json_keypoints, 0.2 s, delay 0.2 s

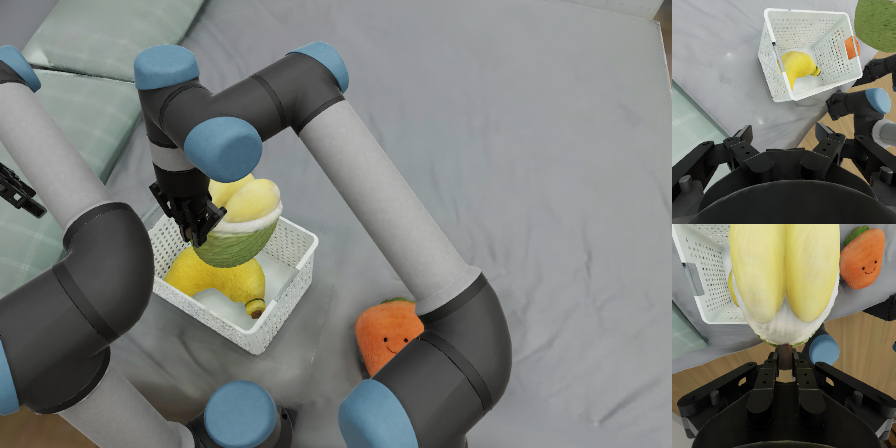R 200 373 442, -25 0 -97, -24 -97 6, 15. L 224 724 345, 0 -46 -89, -50 -77 40, 85. Camera -150 36 1180, 50 14 -86, 28 -96 0
{"right": {"points": [230.8, 372.8, 558.5, 204.5, 389.6, 441.3, 196.2, 355.5, 443.6]}, "left": {"points": [223.8, 779.4, 451.8, 198.0, 683.7, 366.2, 250.4, 764.4, 324.5]}}

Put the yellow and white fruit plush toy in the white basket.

{"right": {"points": [236.3, 380.2, 454.6, 208.3, 389.8, 337.9, 203.6, 370.4, 339.2]}, "left": {"points": [223.8, 779.4, 451.9, 198.0, 683.7, 366.3, 250.3, 764.4, 324.5]}}
